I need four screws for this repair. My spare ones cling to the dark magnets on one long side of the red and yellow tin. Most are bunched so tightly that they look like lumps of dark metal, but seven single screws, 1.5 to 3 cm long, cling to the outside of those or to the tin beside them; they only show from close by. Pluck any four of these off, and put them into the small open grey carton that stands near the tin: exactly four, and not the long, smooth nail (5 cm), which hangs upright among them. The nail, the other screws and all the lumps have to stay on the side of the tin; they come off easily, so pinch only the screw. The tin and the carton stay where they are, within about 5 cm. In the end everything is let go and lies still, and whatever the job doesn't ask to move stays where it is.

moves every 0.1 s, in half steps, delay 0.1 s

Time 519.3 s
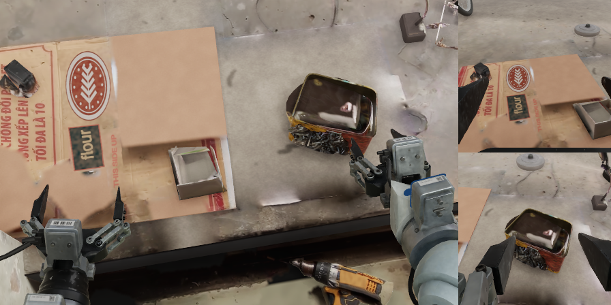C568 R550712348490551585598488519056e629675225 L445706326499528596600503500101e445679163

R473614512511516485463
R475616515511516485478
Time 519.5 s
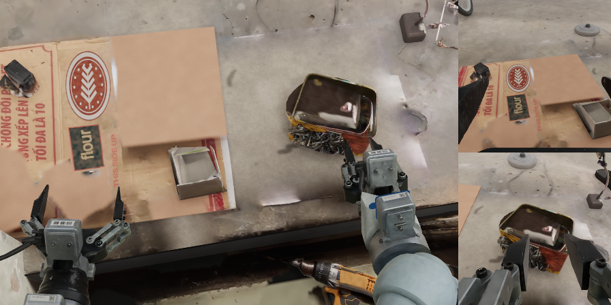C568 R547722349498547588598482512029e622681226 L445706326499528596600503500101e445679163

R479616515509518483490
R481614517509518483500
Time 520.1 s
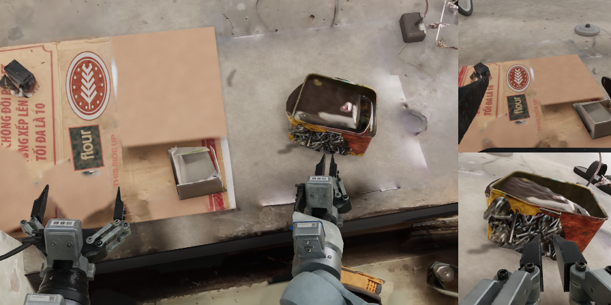C568 R541753356522532592594466489013e594698232 L445706326499528596600503500101e445679163

R507568516505510488500
R508534508502506494500e478504531
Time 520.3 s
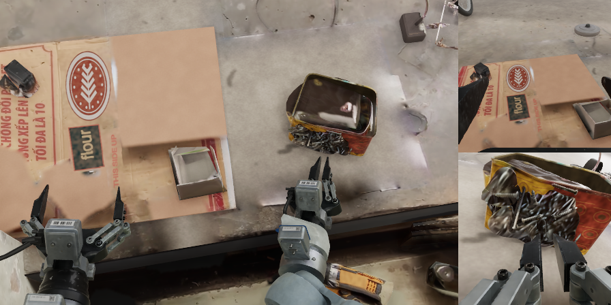C568 R541761358527528592591463485013e586700236 L445706326499528596600503500101e445679163

R502514502e499500520
hold
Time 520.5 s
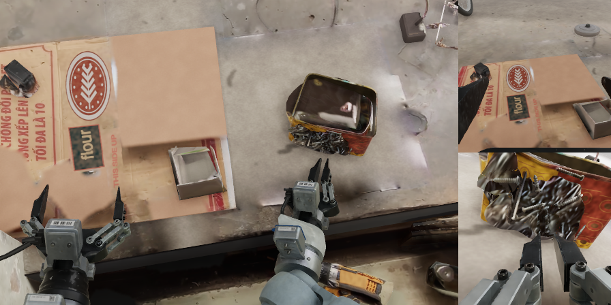C568 R542764358529527592591462483013e584701238 L445706326499528596600503500101e445679163

hold
hold
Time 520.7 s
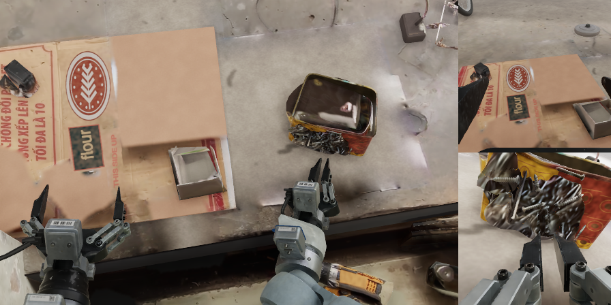C568 R542764359529527592591461483013e584700239 L445706326499528596600503500101e445679163

hold
R502500506
R503500512
R503498516
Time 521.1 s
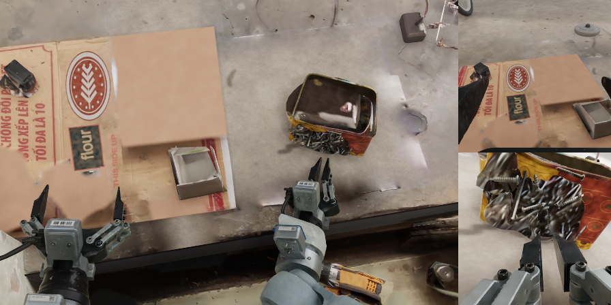C568 R542764359529527592591461483013e584700239 L445706326499528596600503500101e445679163

R505500516
R505500514e512496527
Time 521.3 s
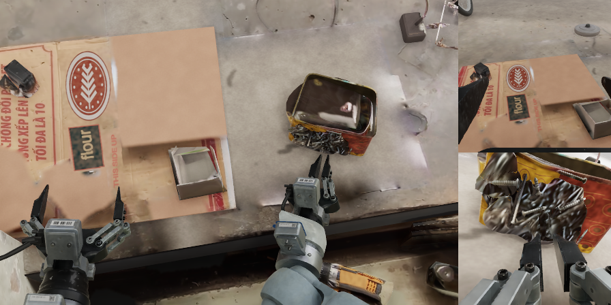C568 R542764360529527592591461483013e584700240 L445706326499528596600503500101e445679163

R505500512e514494529
R501496516
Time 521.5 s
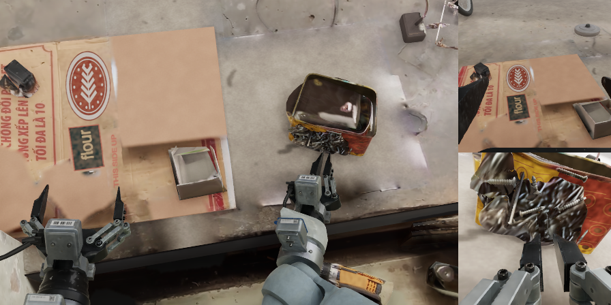C568 R543764361529528591591462482013e585700242 L445706326499528596600503500101e445679163

R501500514
R503500512
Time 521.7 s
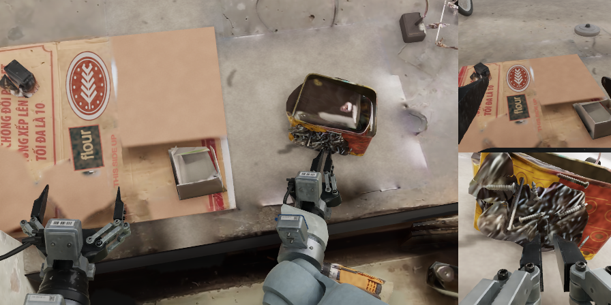C568 R543764363529527592591461483013e586700245 L445706326499528596600503500101e445679163

R503500510
R503500510
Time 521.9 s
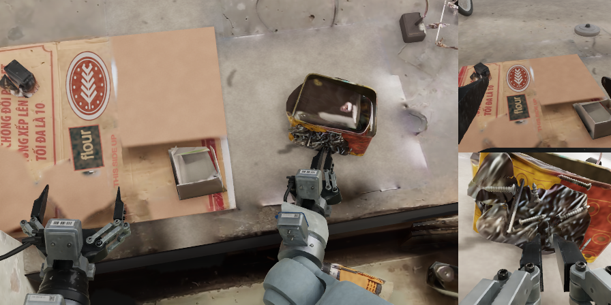C568 R543764364529527592591461483013e586700245 L445706326499528596600503500101e445679163

R504500506e509496517
Re509496515
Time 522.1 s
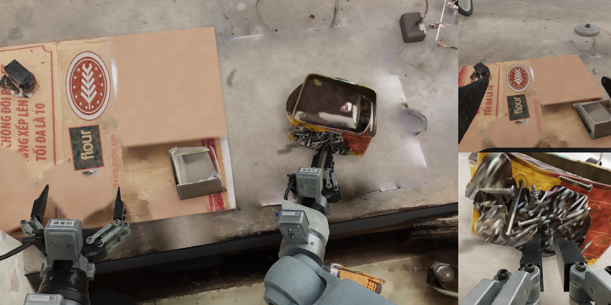C568 R544764365529527592591461483013e586700246 L445706326499528596600503500101e445679163

R498498502
hold
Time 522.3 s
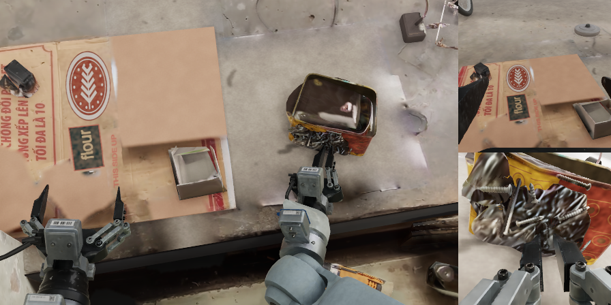C568 R544764365529527592591461483013e587699247 L445706326499528596600503500101e445679163

hold
hold
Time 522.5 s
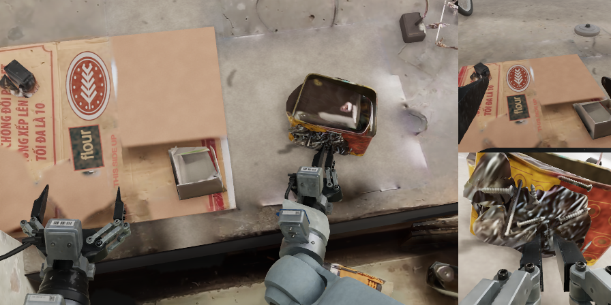C568 R544764365529527592591461483013e587699248 L445706326499528596600503500101e445679163

hold
R500500500500500500487
R500500500500500500487
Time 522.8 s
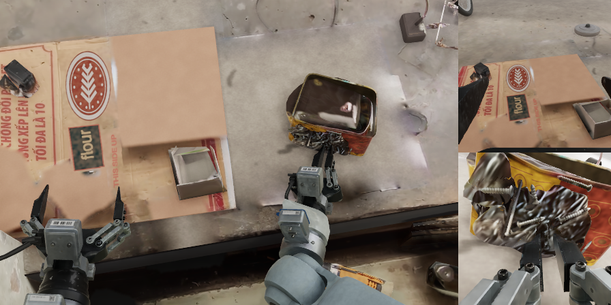C568 R544764365529527592591461483010e587699248 L445706326499528596600503500101e445679163

R500500500500500500494
hold
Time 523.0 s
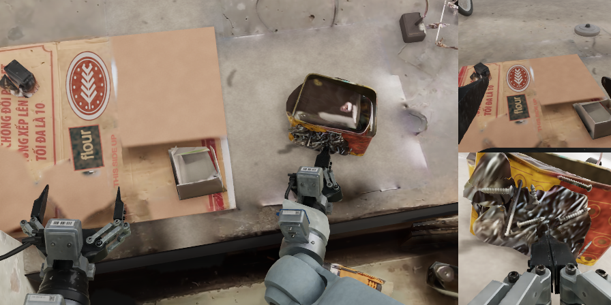C568 R544764365529527592591461483002e587699248 L445706326499528596600503500101e445679163

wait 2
R493498488
R487496475
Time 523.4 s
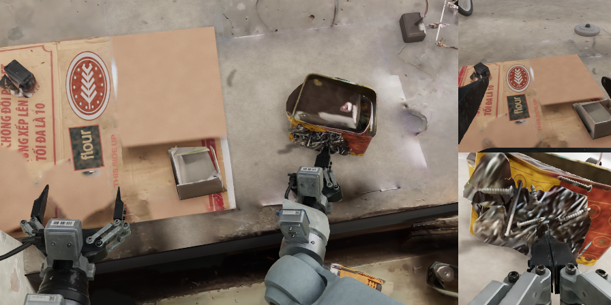C568 R544764365529527592590461483002e587699247 L445706326499528596600503500101e445679163

R456486457488494505499
R433476446475488511499
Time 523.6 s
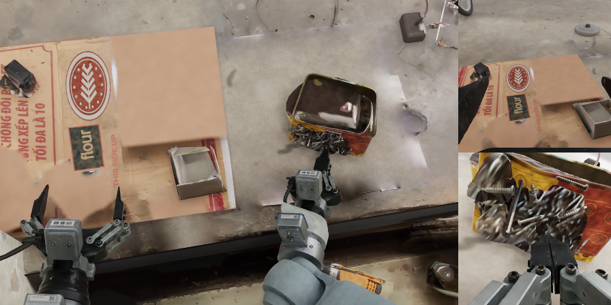C568 R543763364529526592590461482002e587699247 L445706326499528596600503500101e445679163

R408456458473484516499
R402450472473484518499
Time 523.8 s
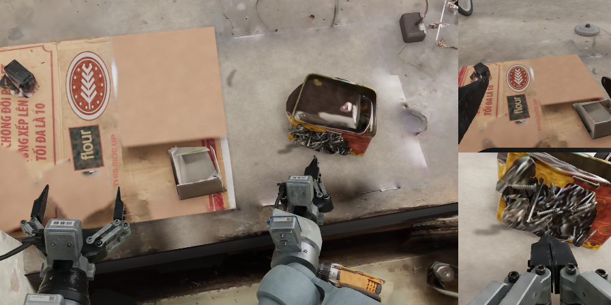C568 R535762357524539589592463492002e589699243 L445706326499528596600503500101e445679163

R397446488473484518499e497500520
R396450494473484516499e484500533
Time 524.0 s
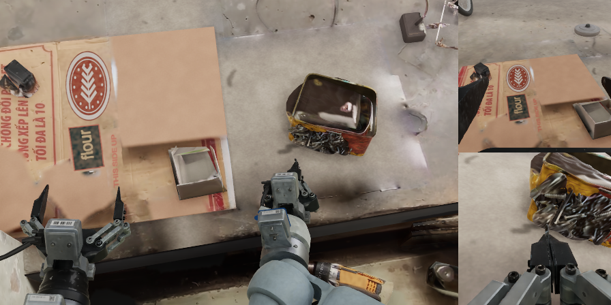C568 R526758354516550585595468501002e590699243 L445706326499528596600503500101e445679163

R392450501475484517499
R392458501473484516499
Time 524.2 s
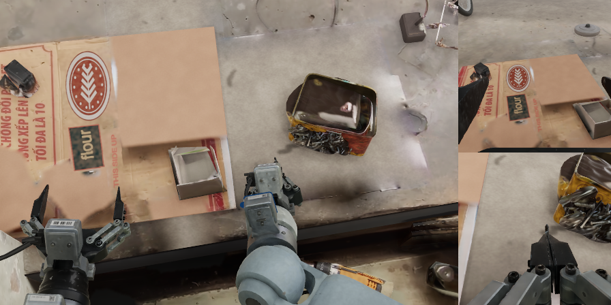C568 R515754353509559580596473509002e588699247 L445706326499528596600503500101e445679163

R393466506473486514499e456498561
R393474508473486514499e455492573
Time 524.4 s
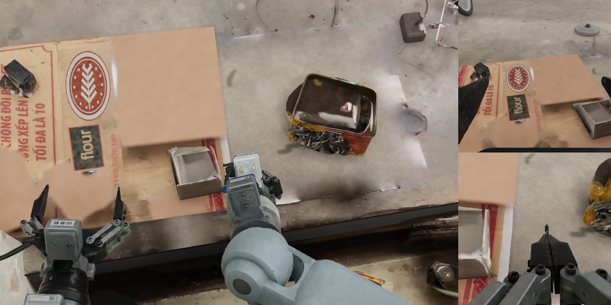C568 R504752352501568573597480517002e583699251 L445706326499528596600503500101e445679163

R393488506475484515499
R398508500473486514499
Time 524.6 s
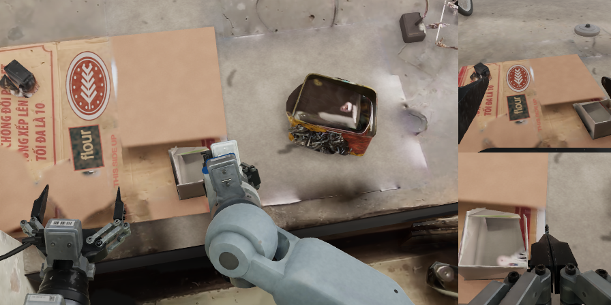C568 R492750353493575566596488524002e578699258 L445706326499528596600503500101e445679163

R428518498477490509499e467486556
R452518499486492505499e491480558
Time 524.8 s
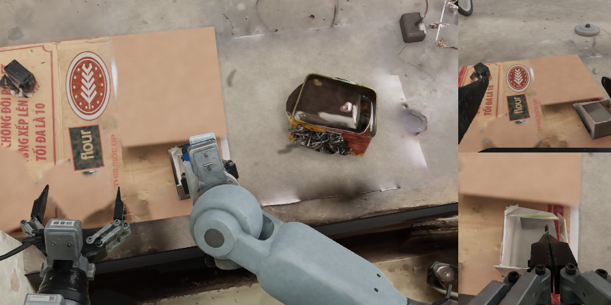C568 R482751352486581557595496530002e573698262 L445706326499528596600503500101e445679163

R484512503494496500499
R496506500
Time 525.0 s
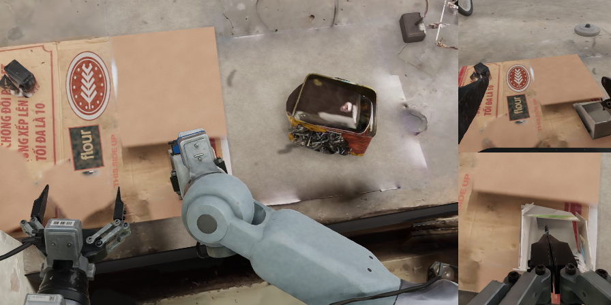C568 R478752352483583554595498532002e572696267 L445706326499528596600503500101e445679163

hold
hold
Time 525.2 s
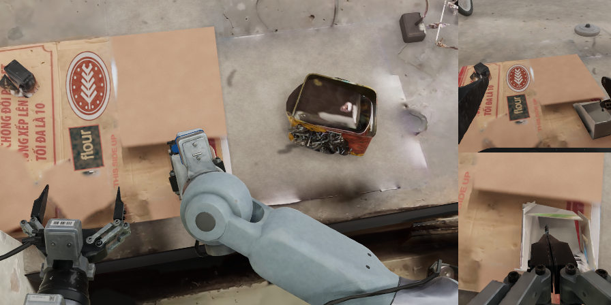C568 R478753352483583553595498532002e572696268 L445706326499528596600503500101e445679163

hold
R498522506
R495542510
R500550506e512484533
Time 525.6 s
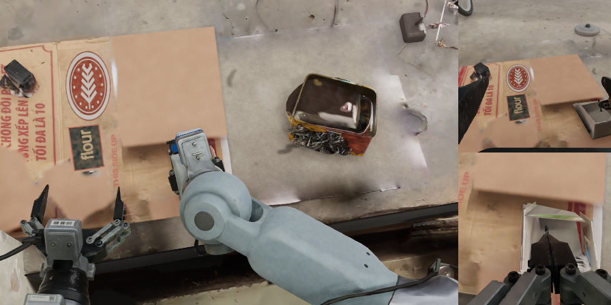C568 R478754352483583553595499532002e572696268 L445706326499528596600503500101e445679163

R500544504e516480541
R504522508
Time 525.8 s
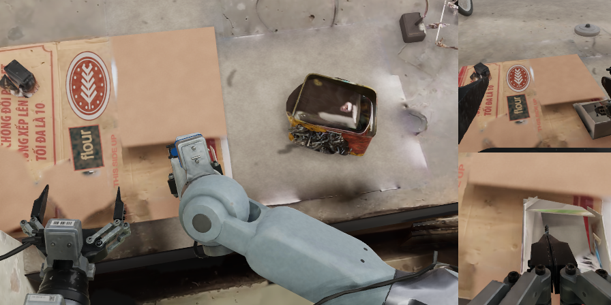C568 R477760353483583553595499532002e572695271 L445706326499528596600503500101e445679163

R502508502
hold
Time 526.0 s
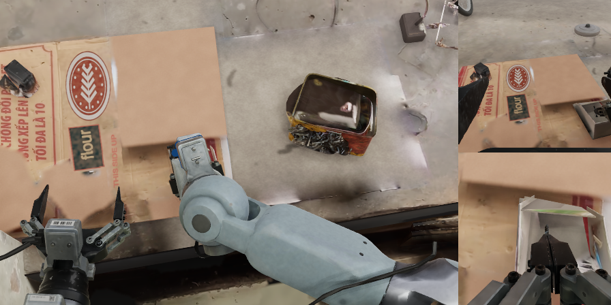C568 R477762353484583553595498532002e573693274 L445706326499528596600503500101e445679163

hold
R500500500500500500514
R500500500500500500511
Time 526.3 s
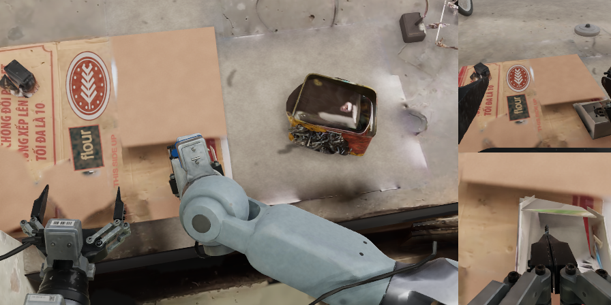C568 R477762353484583553595498532003e573693274 L445706326499528596600503500101e445679163

R500500500500500500508e511490519
Re511490519
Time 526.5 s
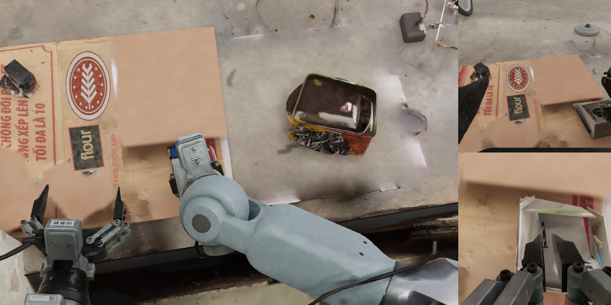C568 R477762353483583553595499532011e573693274 L445706326499528596600503500101e445679163

R504498504
hold
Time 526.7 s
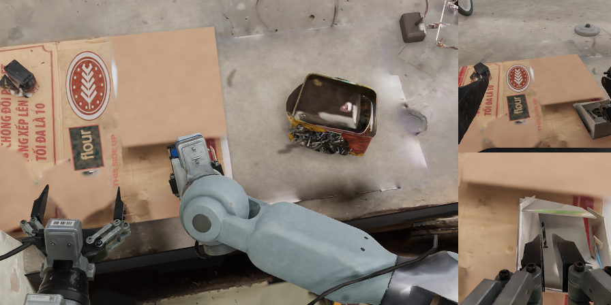C568 R477762354484583553595498532012e574692276 L445706326499528596600503500101e445679163

R500502496
hold
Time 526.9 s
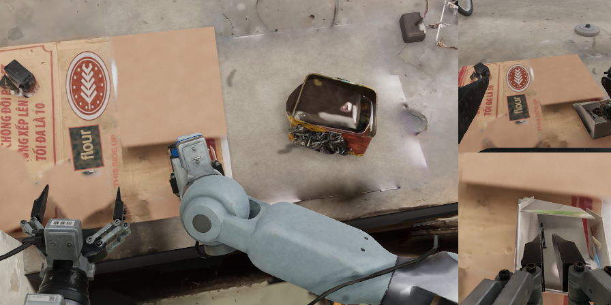C568 R478762354484583553595498532012e574692276 L445706326499528596600503500101e445679163

hold
hold
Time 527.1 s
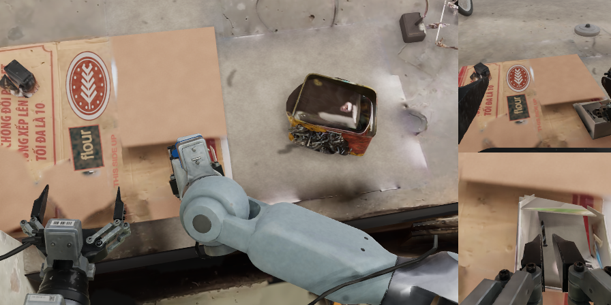C568 R477762353484583553595498532012e574692276 L445706326499528596600503500101e445679163

hold
hold
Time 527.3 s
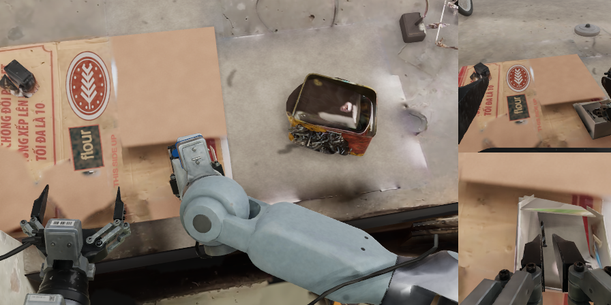C568 R478762353484583553595498532012e575692276 L445706326499528596600503500101e445679163

hold
R504472500504502504500
R510444499508506506500
R534436498515516517500
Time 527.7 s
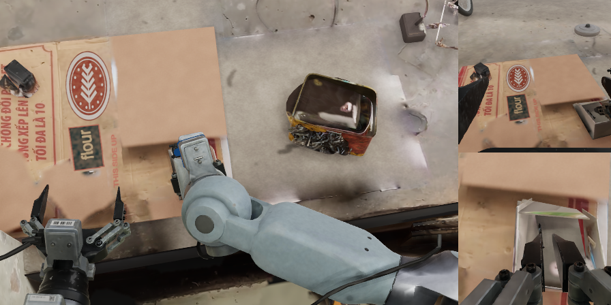C568 R479758354484582555595499531012e576692275 L445706326499528596600503500101e445679163

R554442495521524525500e578498475
R579466491523528525500e590496461
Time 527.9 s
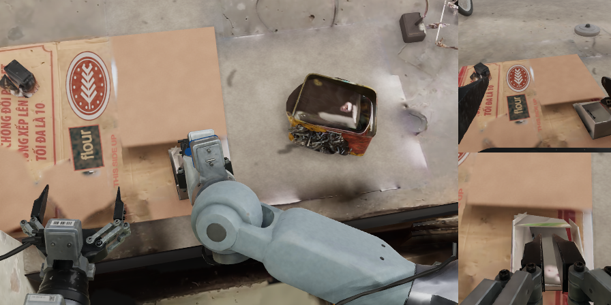C568 R483752355482577561597504523012e582692273 L445706326499528596600503500101e445679163

R579476491523526523500
R581498487521524523500
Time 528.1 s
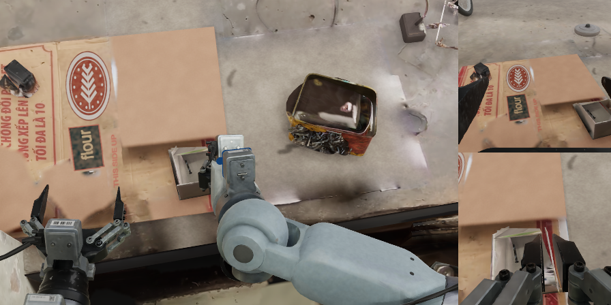C568 R490748356483571568598509515012e589692271 L445706326499528596600503500101e445679163

R586502495523526525500
R590508497523528525500
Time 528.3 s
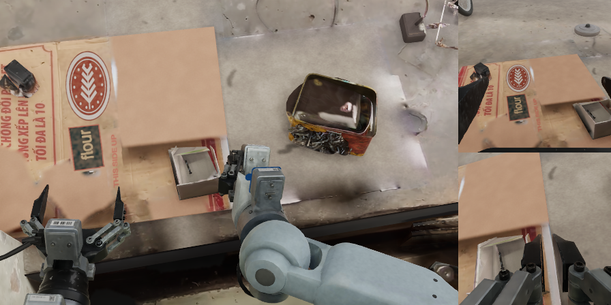C568 R500747355484561577598519506012e598692262 L445706326499528596600503500101e445679163

R590514497523528523500
R590520497523528523500
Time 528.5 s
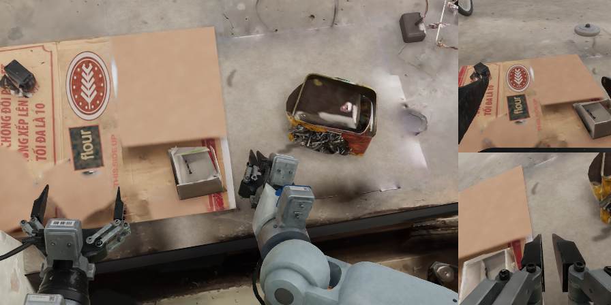C568 R509746355486552584596529498012e603692256 L445706326499528596600503500101e445679163

R596526498521528521500e514506429
R596528502521528521500e500510426
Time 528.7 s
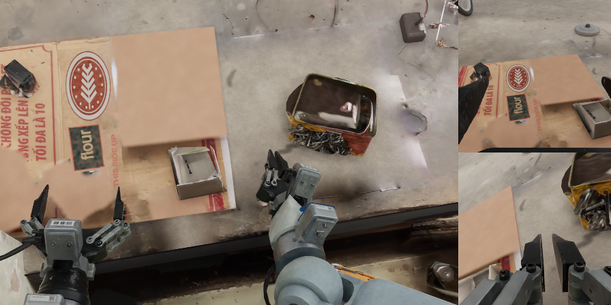C568 R518747356491543590592538491012e605692250 L445706326499528596600503500101e445679163

R596530504521530523500
R594534504521528521500
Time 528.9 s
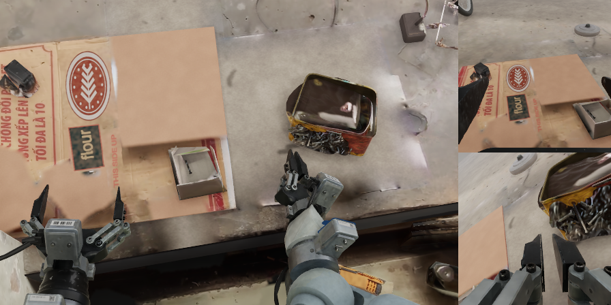C568 R528748356496535594587547486012e605693243 L445706326499528596600503500101e445679163

R594536506521528521500e454522425
R574536506517522515500e429528412
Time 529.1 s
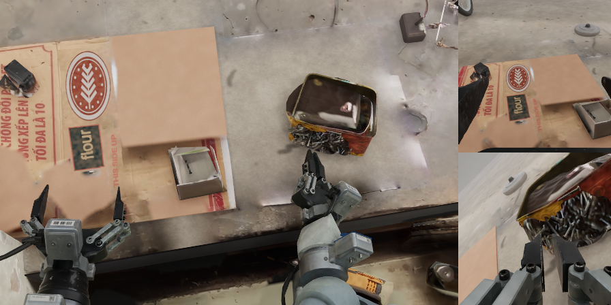C568 R536750357502526596581556483012e603694238 L445706326499528596600503500101e445679163

R560540500509520511500
R536528500504512504500
